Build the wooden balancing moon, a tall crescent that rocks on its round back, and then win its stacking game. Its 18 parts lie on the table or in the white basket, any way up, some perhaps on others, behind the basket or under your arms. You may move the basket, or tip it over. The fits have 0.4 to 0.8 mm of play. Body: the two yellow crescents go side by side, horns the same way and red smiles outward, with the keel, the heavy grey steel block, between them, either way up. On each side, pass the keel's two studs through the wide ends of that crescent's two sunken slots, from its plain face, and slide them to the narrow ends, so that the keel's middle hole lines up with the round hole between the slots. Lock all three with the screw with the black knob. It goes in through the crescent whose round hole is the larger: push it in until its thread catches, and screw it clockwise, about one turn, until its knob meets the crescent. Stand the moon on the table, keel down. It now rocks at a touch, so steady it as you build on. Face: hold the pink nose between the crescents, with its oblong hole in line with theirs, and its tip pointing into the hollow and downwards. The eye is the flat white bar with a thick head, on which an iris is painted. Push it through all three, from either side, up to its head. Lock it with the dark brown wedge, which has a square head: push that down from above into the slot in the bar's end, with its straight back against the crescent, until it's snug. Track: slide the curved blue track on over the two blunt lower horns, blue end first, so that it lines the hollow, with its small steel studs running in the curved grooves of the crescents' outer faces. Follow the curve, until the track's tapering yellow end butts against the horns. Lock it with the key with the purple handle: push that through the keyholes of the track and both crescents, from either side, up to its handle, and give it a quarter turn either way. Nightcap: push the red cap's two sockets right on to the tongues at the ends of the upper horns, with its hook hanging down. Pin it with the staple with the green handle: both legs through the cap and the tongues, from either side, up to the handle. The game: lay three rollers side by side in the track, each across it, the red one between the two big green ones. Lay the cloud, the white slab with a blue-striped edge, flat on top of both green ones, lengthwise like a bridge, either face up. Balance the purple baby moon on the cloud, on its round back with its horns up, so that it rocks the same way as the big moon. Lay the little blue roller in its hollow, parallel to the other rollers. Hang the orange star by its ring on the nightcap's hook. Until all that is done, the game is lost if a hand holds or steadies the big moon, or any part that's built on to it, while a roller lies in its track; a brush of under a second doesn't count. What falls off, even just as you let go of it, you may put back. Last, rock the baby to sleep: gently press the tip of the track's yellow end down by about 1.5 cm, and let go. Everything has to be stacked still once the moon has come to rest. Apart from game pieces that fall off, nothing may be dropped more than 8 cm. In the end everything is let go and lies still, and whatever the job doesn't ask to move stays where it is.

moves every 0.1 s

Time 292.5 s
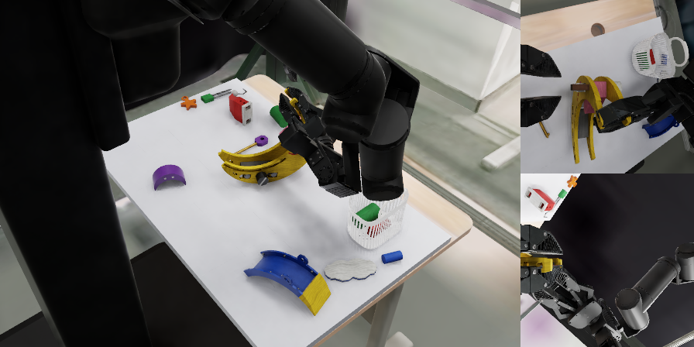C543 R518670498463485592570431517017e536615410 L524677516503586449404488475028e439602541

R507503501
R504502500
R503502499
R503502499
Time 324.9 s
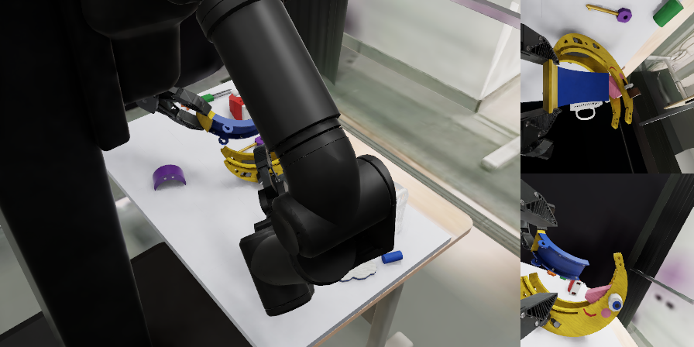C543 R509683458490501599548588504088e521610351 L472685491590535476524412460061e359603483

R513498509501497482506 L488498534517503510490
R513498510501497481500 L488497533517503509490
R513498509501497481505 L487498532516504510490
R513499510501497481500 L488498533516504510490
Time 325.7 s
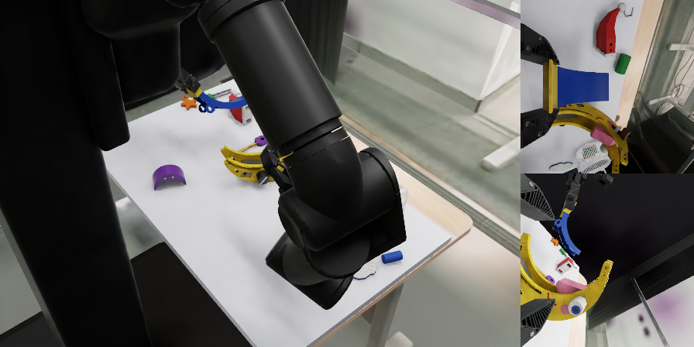C543 R519682464483507598586549512100e523612355 L462684519573568493540449424061e353592493

R516497510501498481505 L494498520510502505490
R515497510501498481500 L499498505503501501490
R516497511502497481506
R516497511502497481500
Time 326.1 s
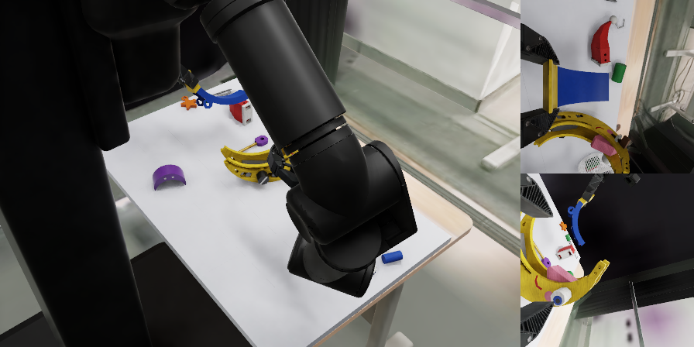C543 R523682467481510598595527516105e525613358 L461684522571570496540454421061e352591494

R517497511501498481500
R516497510501498481500
R515497509502497482500
R514497508501498485500
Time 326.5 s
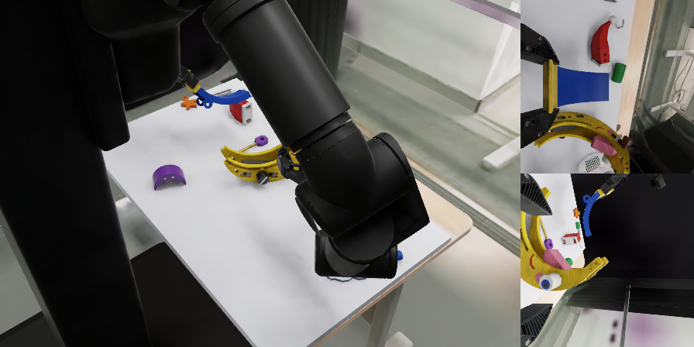C543 R528681471480514597598498520108e528613361 L461684522571570496540455420061e352591495

R511497507501499489500
R507498504501499494500
R507499504500499494500
R507498505501499491500
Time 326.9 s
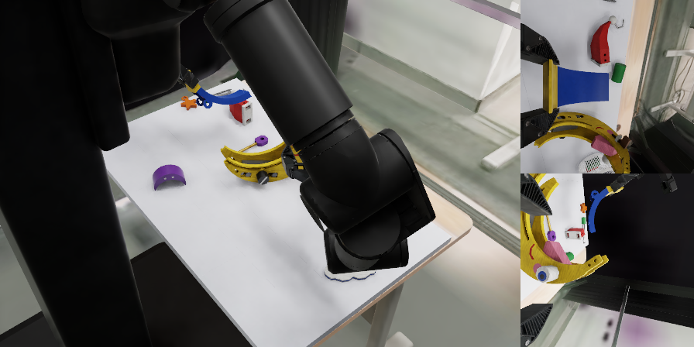C543 R531681473480515597597487522108e530612362 L461684522571570496540455420061e352591495

R510497505501499490500
R510498505500499490500
R507499504500500494500
R505498502e497502500
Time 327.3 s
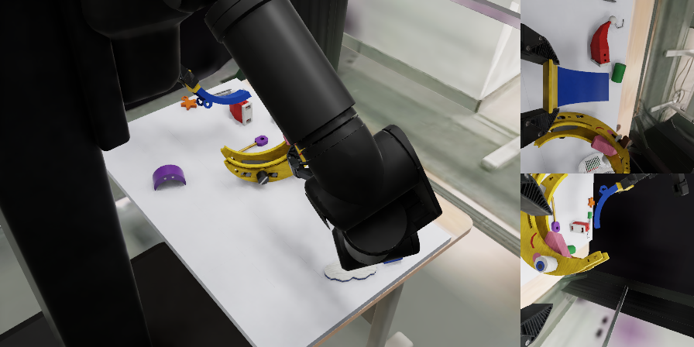C543 R533680474481517597595477523108e531612363 L461684522571570496540455420061e352591495

R502500501
hold
hold
hold
hold
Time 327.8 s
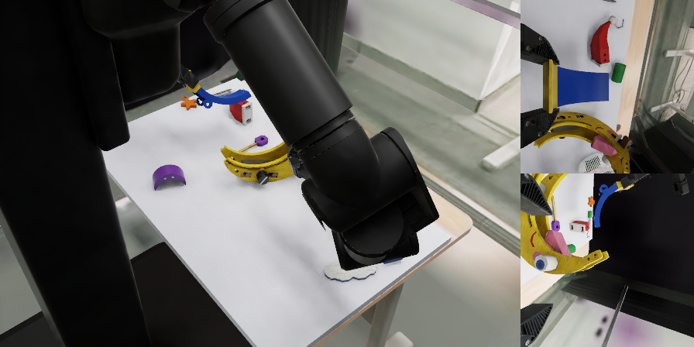C543 R534680474481517597595477522108e530612362 L461684522571570496540455420061e352591495

R500500505500499499471
R500501508500499499471
R501500511500500499460
R501500511500500499467
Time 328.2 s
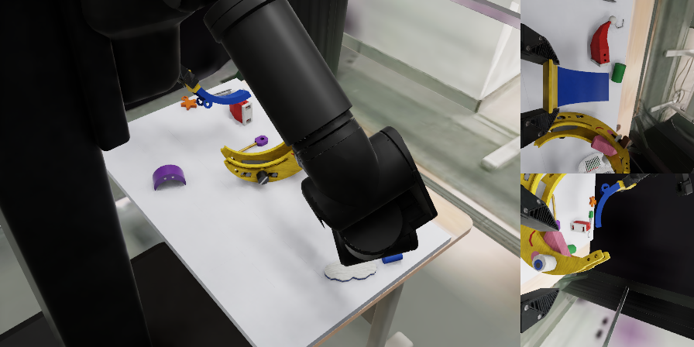C543 R533681477481518597594476523072e530613364 L461684522571570496540455420061e352591495

R500500514501500500480
R499501517500500500491
R498502519
R498501520
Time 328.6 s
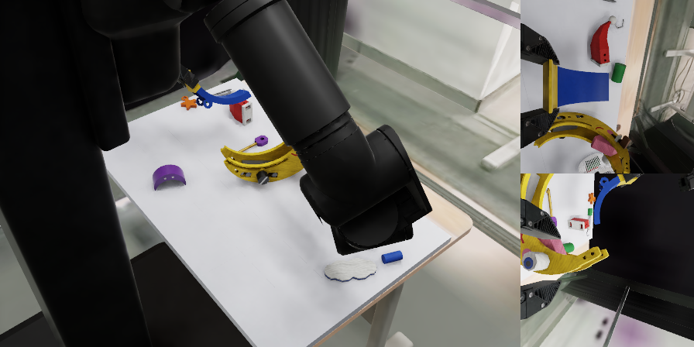C543 R533682483481518597594476523058e530615367 L461684522571570496540455420061e352591495

R498500513
R498501511
R498502511
R497501512
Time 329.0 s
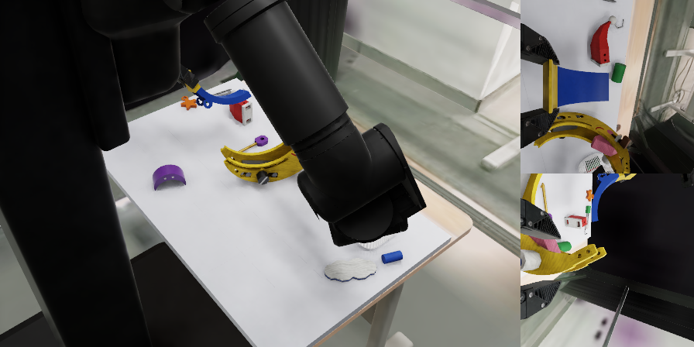C543 R532683488481518597594476523058e529617370 L461684522571570496540455420061e352591495

R498501507
R498501506
R498502506
R498501508
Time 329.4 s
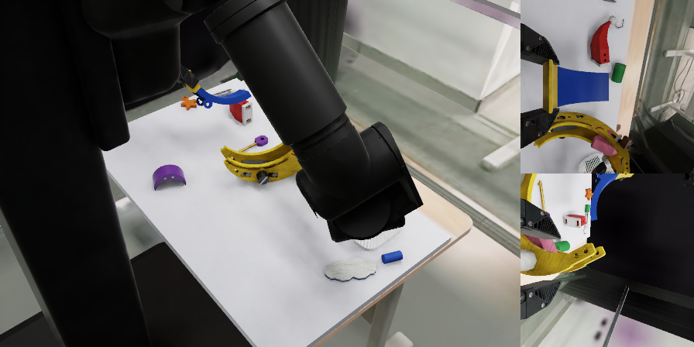C543 R531683491481518597594476523058e529618372 L461684522571570496540455420061e352591495

R498502508
R498501508
R498501505
R499500502
